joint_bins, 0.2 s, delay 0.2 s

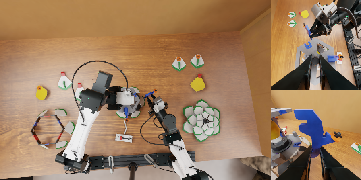R joints 16 76 21 39 -12 -1, 351 -119 153, 86 44 -26, 45 -89 -3, 19. L joints -23 111 115 -81 37 67, 335 3 249, -5 -62 -79, -100 6 3, 16. Camera 271 -28 1115, 12 -2 -99, -4 -100 1

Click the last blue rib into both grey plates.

128 128 129 128 128 129 0 128 128 128 128 128 128 37
